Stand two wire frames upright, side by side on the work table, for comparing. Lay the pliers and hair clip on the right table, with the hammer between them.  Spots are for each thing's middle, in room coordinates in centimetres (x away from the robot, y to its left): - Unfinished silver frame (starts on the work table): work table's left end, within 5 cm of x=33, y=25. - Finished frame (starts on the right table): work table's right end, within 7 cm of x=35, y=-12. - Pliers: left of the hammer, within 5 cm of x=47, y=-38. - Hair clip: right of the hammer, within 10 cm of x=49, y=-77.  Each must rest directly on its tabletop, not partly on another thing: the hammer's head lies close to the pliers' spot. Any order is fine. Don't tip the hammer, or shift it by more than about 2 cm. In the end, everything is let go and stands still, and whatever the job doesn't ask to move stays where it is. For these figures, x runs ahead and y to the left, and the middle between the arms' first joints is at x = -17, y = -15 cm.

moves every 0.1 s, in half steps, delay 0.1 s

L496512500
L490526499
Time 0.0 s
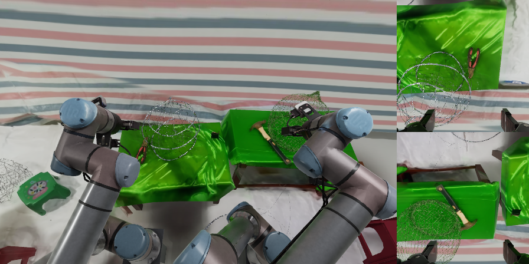C556 R595670361503587548400500506087 L430672368503588548400502503088

L480554499
L472578500500502500500
L464614500502504500500
L458642500
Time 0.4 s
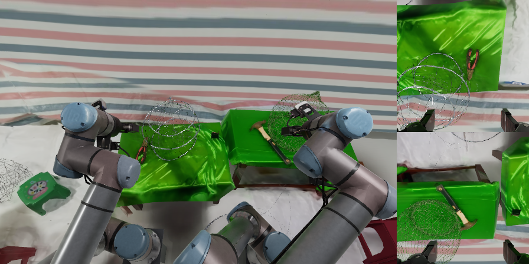C556 R595670361503587548400500506087 L428677368503588548400502503088

L452666503502506502495
L448684505502506502495
L448694509502506502494
L451702511500506502490
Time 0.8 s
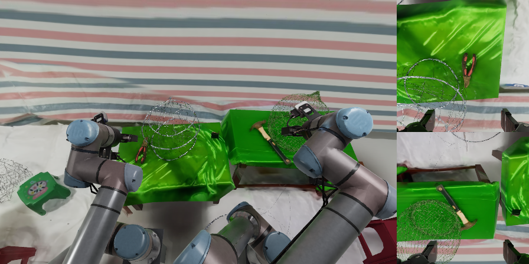C556 R595670361503587548400500506087 L422696369504587549400502505086

L457706514500506502500
L463708518500506502500
L476706527502506502500
L488706535502506502500
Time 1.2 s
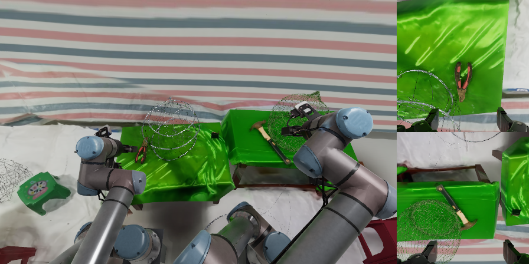C556 R595670361503587548400500506087 L417720371505587549400501508078

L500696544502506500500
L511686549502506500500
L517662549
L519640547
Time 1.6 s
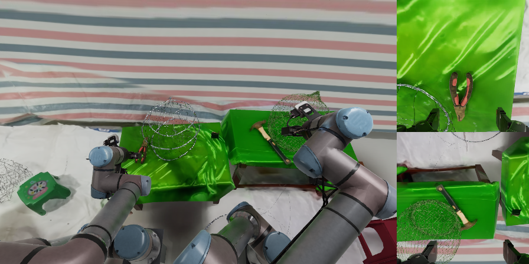C556 R595670361503587548400500506087 L417744377505587550401500510078

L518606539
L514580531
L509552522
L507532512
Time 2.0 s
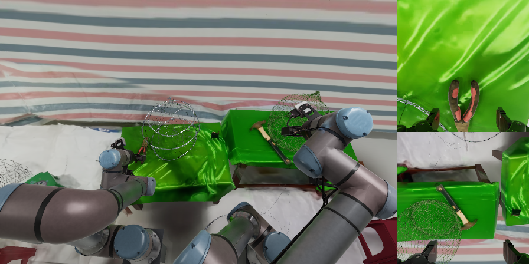C556 R595670361503587548400500506087 L419758382506586550401500511078

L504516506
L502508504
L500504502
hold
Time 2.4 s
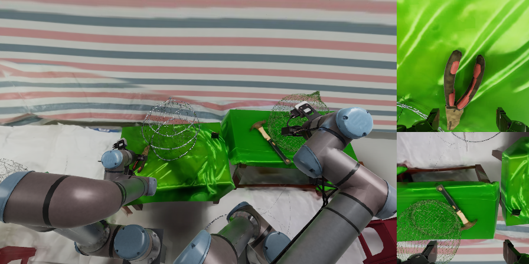C556 R595670361503587548400500506087 L419761383506586550401500511078

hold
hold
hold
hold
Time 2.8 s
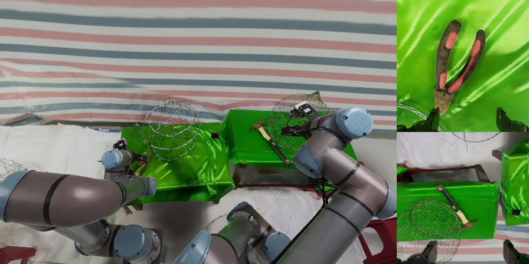C556 R595670361503587548400500506087 L419761383506586550401500512078

hold
L504500492494506502500
L505502486488510505500
L512502471476522507505
L518502461467532510505
L523504449457542512509
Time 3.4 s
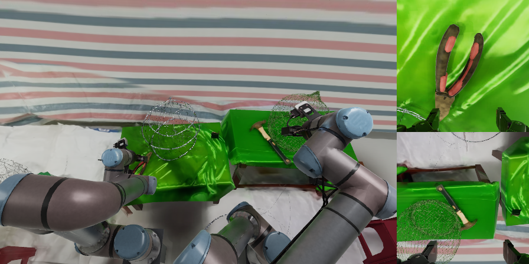C556 R595670361503587548400500506087 L420762382506589545401499516078

L527504438449548515509
L525518443453544513507
L521532451459538510505
L514540465472526508500
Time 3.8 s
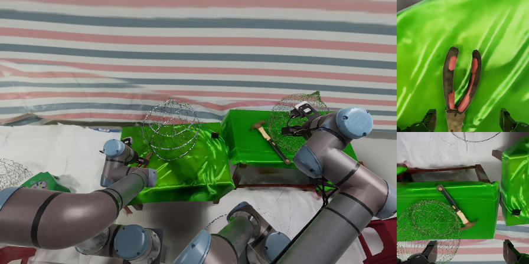C556 R595670361503587548400500506087 L422763375508596526406498533086

L509546477482516505500
L505544488490510503500
L504540494494504500500
L502528496498502500460
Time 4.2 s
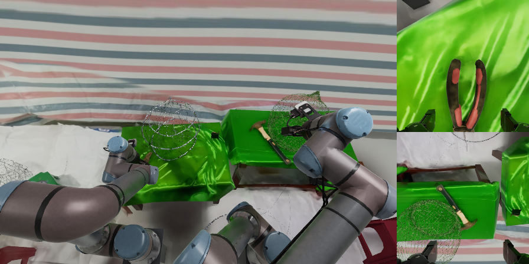C556 R595670361503587548400500506087 L423768372507598517409500541087

L502518498498502500460
L502510498500500500460
L502504498
L502502498500500500460
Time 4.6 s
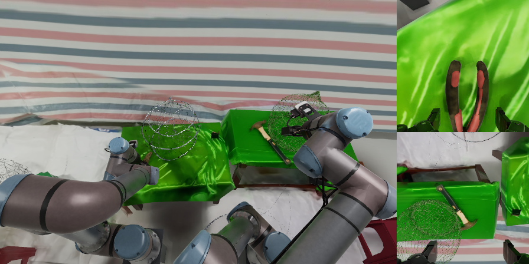C556 R595670361503587548400500506087 L424770372507598516409500542068

L502502498500500500460
L500502498500500500460
L500502498500500500460
L497490488500500500460
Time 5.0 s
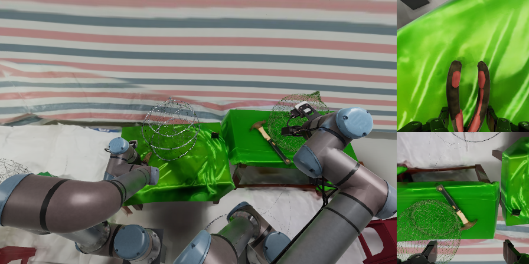C556 R595670361503587548400500506087 L424770372507598516409500542054

L495478480
L497460452498504500490
L498444430500508500490
L510428395500514500490
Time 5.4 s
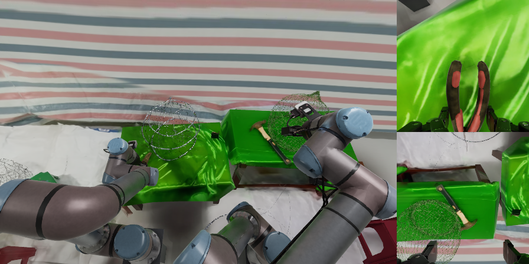C556 R595670361503587548400500506087 L423768370507598516409500542054

L520418367500518500490
L562420358500518500490
L598428356500516500490
L635448374500510500490
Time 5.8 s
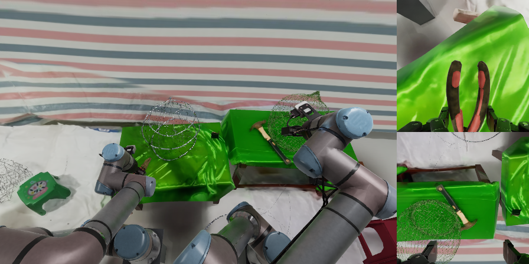C556 R595670361503587548400500506087 L426758356509598515412500548054

L662464391500506500490
L682480418
L695490439500498500490
L703496470500494500490
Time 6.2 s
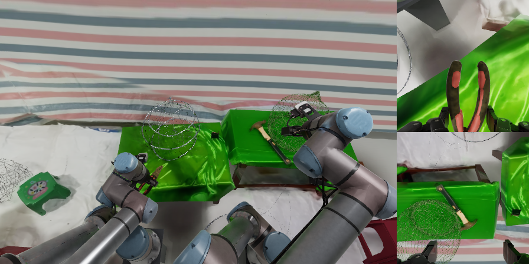C556 R595670361503587548400500506087 L445753343509598515414500551054

L708500498500490500490
L708502528500486500490
L709502554500482500490
L705504577500480500490
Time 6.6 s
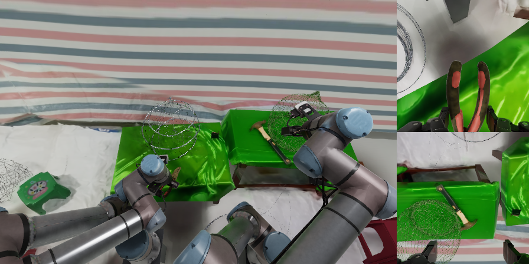C556 R595670361503587548400500506087 L470752342508598515412500547054

L700504593500478500490
L694506609500478500490
L689508619500476500490
L682508628500476500490
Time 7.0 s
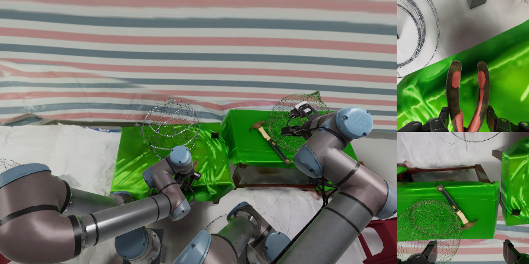C556 R595670361503587548400500506087 L494752353507599516408500539054

L678508634500474500490
L672508640502474500490
L666508645502474500490
L665508649502474500490
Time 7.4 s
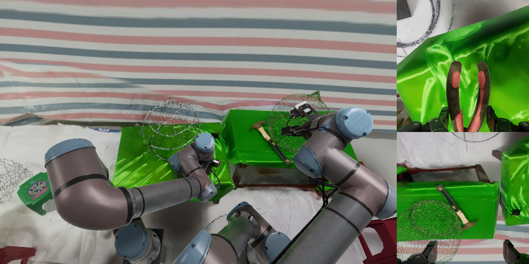C556 R595670361503587548400500506087 L516753368505599516404500530054

L663508649500474500490
L661508651500472500490
L661508651500472500490
L661508651500472500490
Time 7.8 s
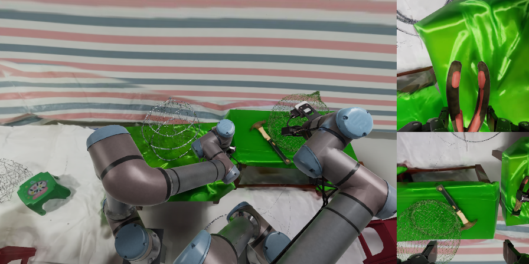C556 R595670361503587548400500506087 L536754386504598517402500519054

L661508651500472500490
L659508649500474500490
L657510647500474500490
L631534627500478502490
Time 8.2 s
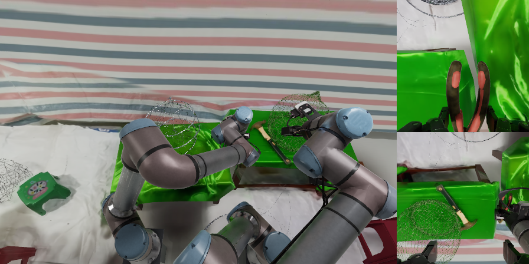C556 R595670361503587548400500506087 L555755405502598517400500507054

L608560604500482502490
L572574570500488502490
L544580542500492500490
L523568523
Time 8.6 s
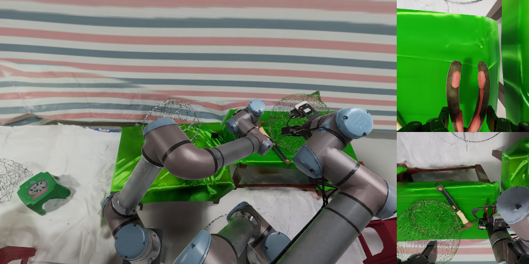C556 R595670361503587548400500506087 L569760418500598517400500500054

L511556511
L504540506
L502528502
L500520500
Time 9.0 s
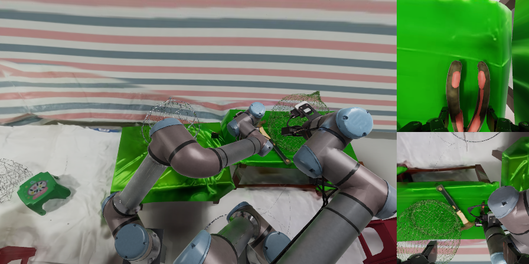C556 R595670361503587548400500506087 L571767420500598518400500498054

L500512498
L500508498
L500504498
hold
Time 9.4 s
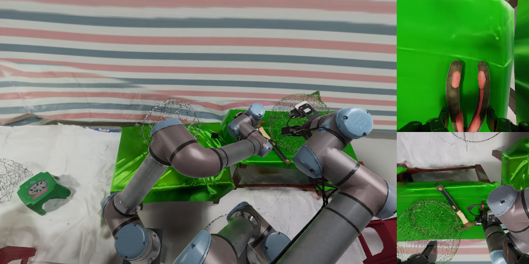C556 R595670361503587548400500506087 L571769420500598518400500498054

hold
hold
L500502498500500500520
L500500500500500500520
L500500500500500500520
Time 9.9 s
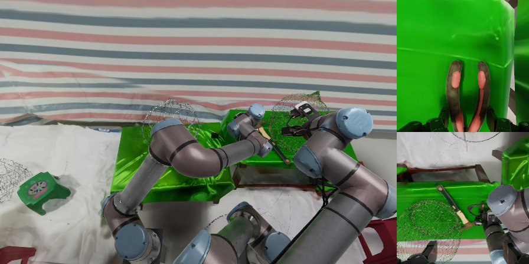C556 R595670361503587548400500506087 L571769420500598517400500498054

L500500500500500500520
L500500500500500500519
hold
hold
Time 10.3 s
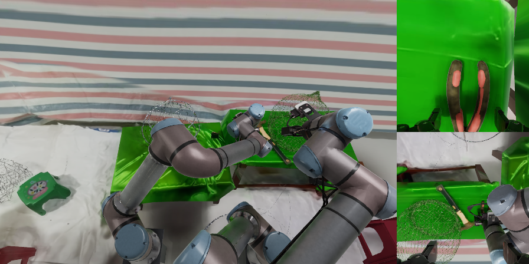C556 R595670361503587548400500506087 L571769420500598517400500498074

hold
L500484498
L500468496
L496434494
L494402492
L454382499508502500500
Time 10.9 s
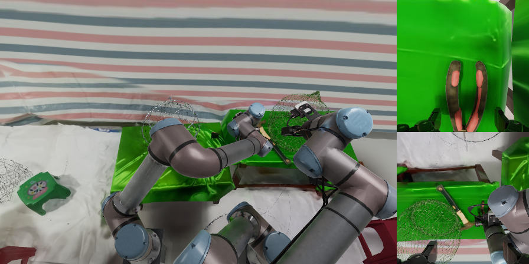C556 R595670361503587548400500506087 L571767420499599517400500498074

L414372507512502499500
L373368515518502499495
L343368523522502501495
L331360522524502499493
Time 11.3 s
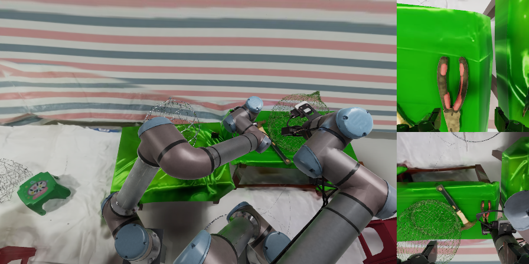C556 R595670361503587548400500506087 L562752420500598521400500499074

L327356522526502501490
L329348518526504499495
L333342516528504500500
L336338511528504500500
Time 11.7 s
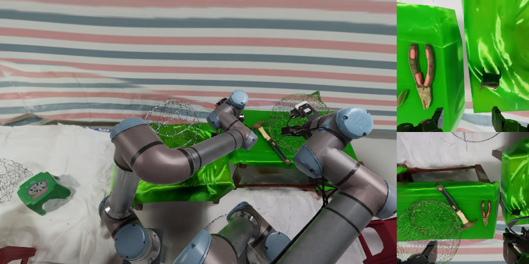C556 R595670361503587548400500506087 L542735423500595531400500500066

L338336507528504500500
L338334499528502498500
L337336493528502498500
L335338481528502498495
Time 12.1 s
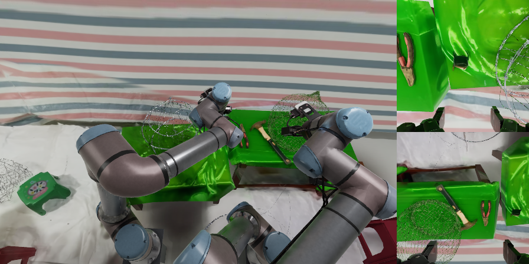C556 R595670361503587548400500506087 L523716424501591542400500501065

L334340473526502499495
L334344461526504501494
L333348453526504501490
L331354444526504501495
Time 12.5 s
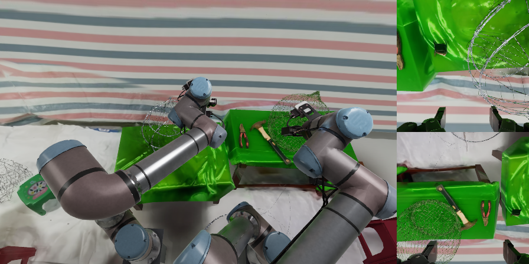C556 R595670361503587548400500506087 L503697421502586552400501503061

L330356436528502500500
L332372439528502500500
L333386443528502500500
L371444477520502499500
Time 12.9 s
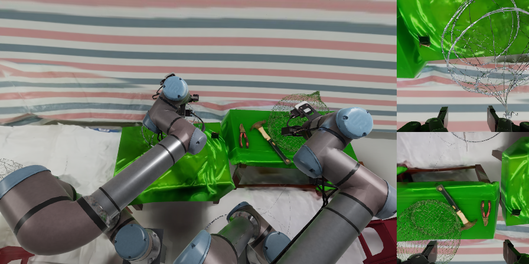C556 R595670361503587548400500506087 L483680414503579561400500504056

L408498507514502499500
L445528523508502500500
L472542530
L485534523
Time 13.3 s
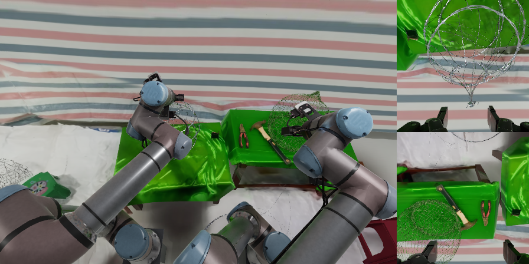C556 R595670361503587548400500506087 L471676413503575566400500505057

L493524516
L496514508
L498506504
hold
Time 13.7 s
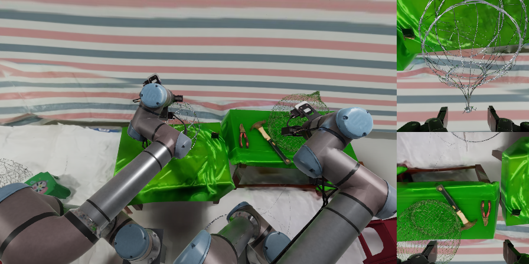C556 R595670361503587548400500506087 L470680415504575567400500505057

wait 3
L498510508
L499520518
L500534528500500500494
L502546536500500500494
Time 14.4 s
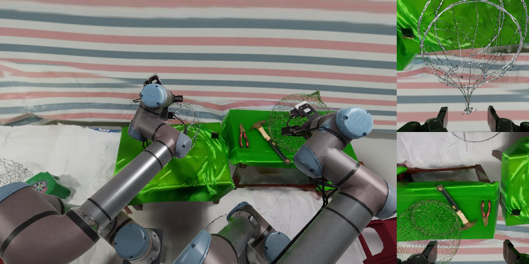C556 R595670361503587548400500506087 L470681416504574567400500505057

L502546536500500500493
L502544534
L501532524500500500460
L501520516500500500460
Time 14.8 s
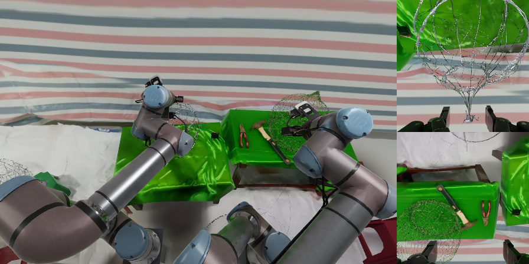C556 R595670361503587548400500506087 L470686421504574567400500505051

L500510508500500500460
L500504504500500500460
L500502502500500500461
L500500502500500500476
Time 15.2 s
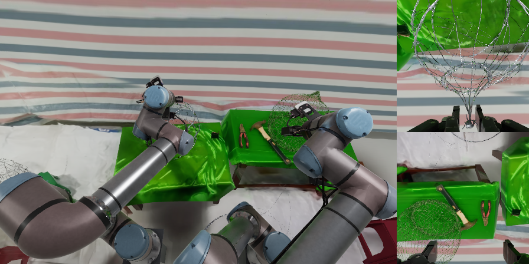C556 R595670361503587548400500506087 L470688422504574567400500505018

L500500500500500500488
L500500500500500500488
L494486498500500500488
L488472497
L463450492
L443428487
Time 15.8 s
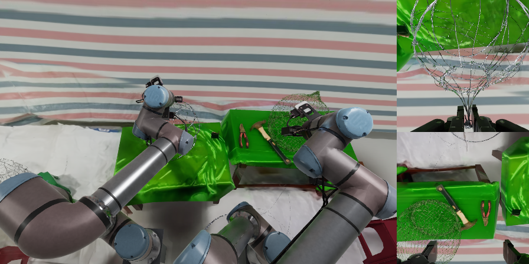C556 R595670361503587548400500506087 L469687422504575566400500505013

L411436479
L386450472
L366466468
L356480464
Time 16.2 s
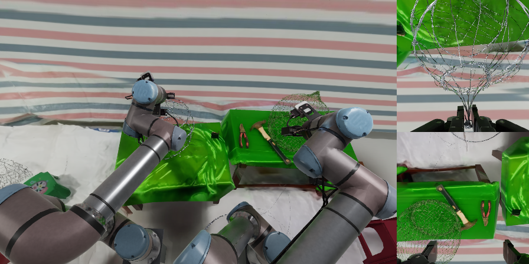C556 R595670361503587548400500506087 L460680420504575566400500505013

L348490463
L346494461
L346494461
L344496461
